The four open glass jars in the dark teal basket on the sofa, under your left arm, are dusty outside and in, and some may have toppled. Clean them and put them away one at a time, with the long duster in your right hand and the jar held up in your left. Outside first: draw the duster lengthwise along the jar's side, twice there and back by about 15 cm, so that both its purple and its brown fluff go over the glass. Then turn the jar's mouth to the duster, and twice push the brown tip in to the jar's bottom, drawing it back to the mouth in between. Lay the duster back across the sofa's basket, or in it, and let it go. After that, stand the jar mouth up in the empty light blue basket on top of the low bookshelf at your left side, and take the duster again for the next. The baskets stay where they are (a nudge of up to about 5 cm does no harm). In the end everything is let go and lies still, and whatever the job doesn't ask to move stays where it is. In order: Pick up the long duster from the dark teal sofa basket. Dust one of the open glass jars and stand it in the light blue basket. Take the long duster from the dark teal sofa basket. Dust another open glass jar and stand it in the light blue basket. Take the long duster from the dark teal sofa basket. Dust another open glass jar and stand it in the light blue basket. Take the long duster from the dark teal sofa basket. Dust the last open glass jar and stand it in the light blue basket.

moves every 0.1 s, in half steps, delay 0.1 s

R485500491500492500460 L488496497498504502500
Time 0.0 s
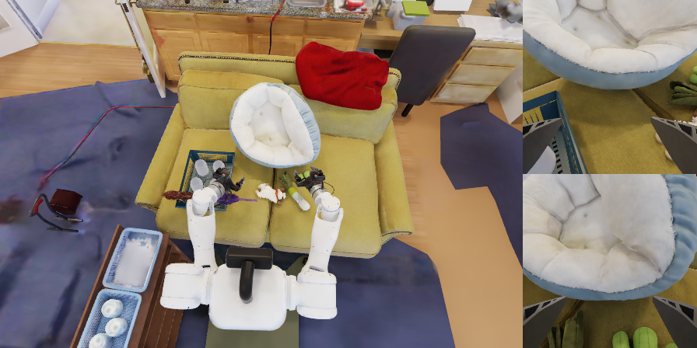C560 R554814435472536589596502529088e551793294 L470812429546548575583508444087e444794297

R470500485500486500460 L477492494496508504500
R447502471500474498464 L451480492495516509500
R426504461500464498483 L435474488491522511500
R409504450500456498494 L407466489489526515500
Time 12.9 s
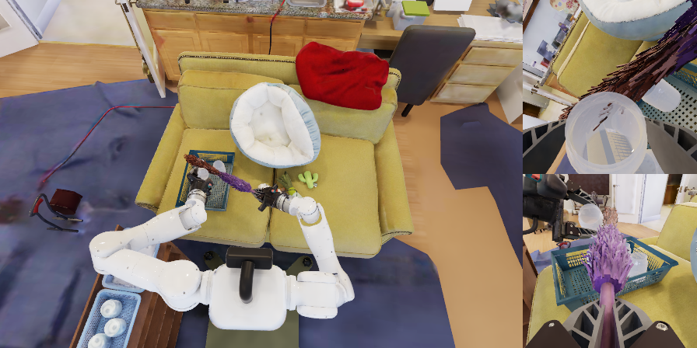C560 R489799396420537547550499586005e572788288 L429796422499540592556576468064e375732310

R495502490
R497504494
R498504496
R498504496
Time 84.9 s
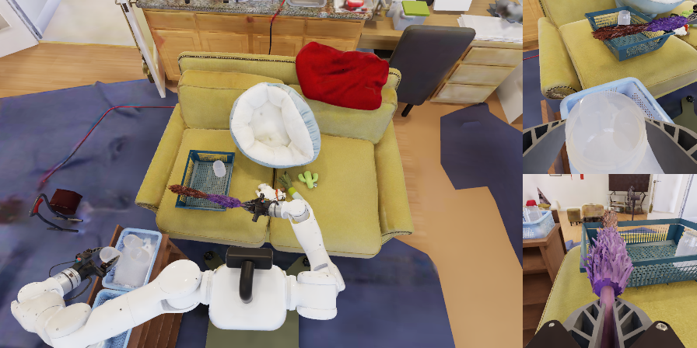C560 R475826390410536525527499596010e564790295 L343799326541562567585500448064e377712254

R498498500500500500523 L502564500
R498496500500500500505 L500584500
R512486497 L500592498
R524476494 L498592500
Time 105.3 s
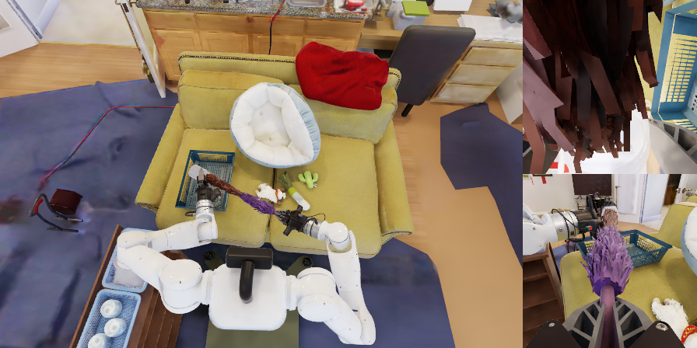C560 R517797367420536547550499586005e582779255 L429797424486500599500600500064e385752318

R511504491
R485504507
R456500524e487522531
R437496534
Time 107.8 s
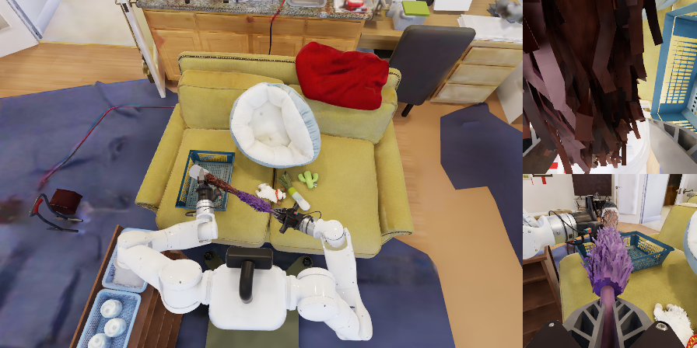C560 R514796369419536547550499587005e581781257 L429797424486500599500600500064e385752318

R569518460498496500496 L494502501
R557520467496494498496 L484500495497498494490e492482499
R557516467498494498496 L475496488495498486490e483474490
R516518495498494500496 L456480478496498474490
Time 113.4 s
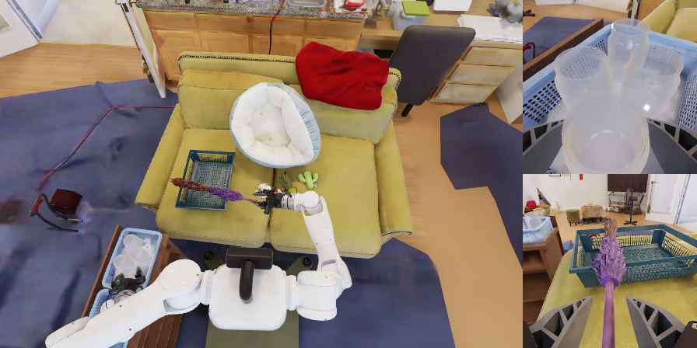C560 R489816395410536525527499596037e571786299 L353829313470562573593500538070e384705244

hold
hold
hold
L500488500
L500476500
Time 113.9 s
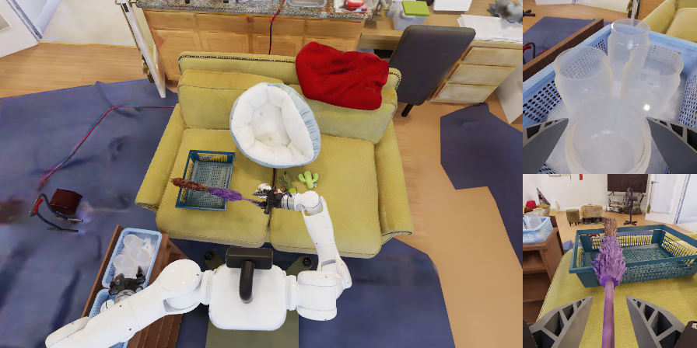C560 R489816395410536525527499596037e571786299 L353828313470562573593500538075e384704244

L500452498
L500434498
L500426498
L500426498
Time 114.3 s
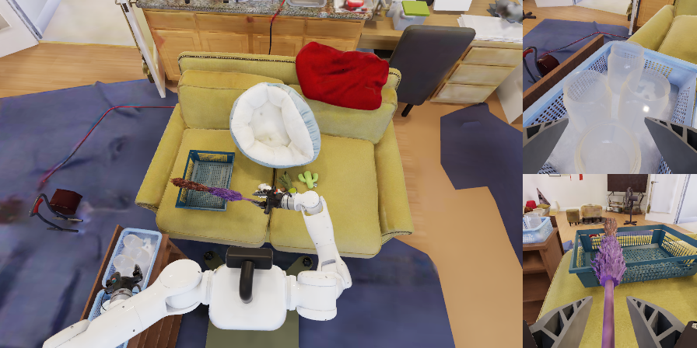C560 R489816395410536525527499596037e571786299 L353818314470562573593500538075e389696242

L500442498
L500460498
L502482500
L500494500
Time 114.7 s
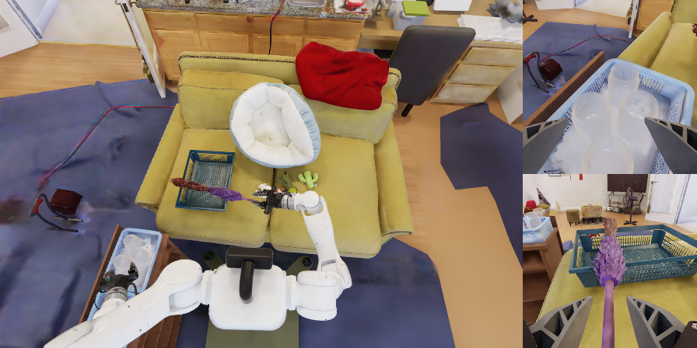C560 R489816395410536525527499596037e571786299 L353808313470562573593500538075e396687241

hold
hold
hold
hold
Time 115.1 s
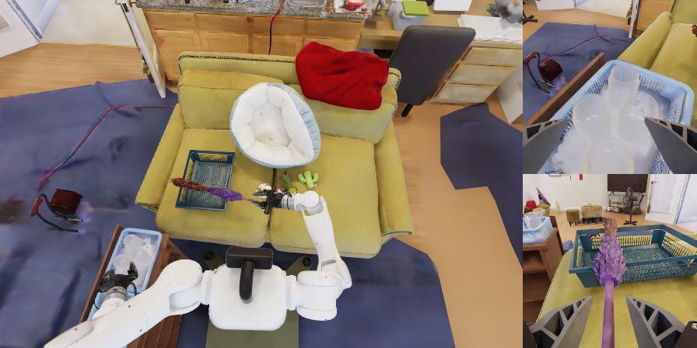C560 R489816395410536525527499596037e571786299 L353808314470562573593500538075e396687241

hold
hold
hold
hold
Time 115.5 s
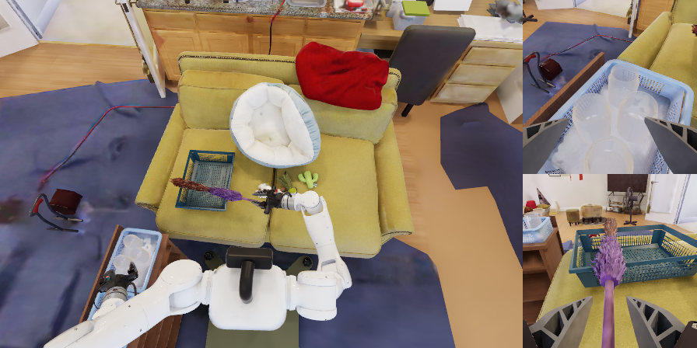C560 R489816395410536525527499596037e571786299 L353808313470562573593500538075e396687242

hold
hold
hold
hold
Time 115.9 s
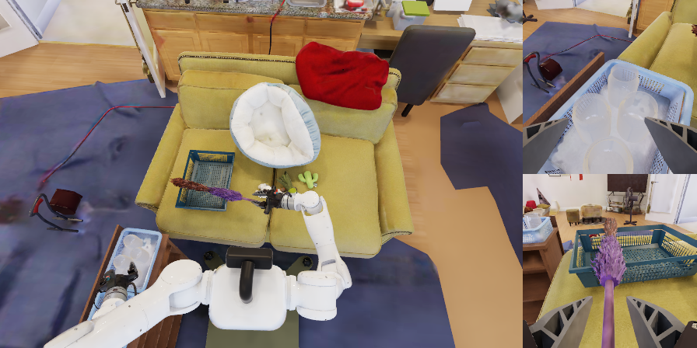C560 R489816395410536525527499596037e571786299 L353808314470562573593500538075e396687242

done
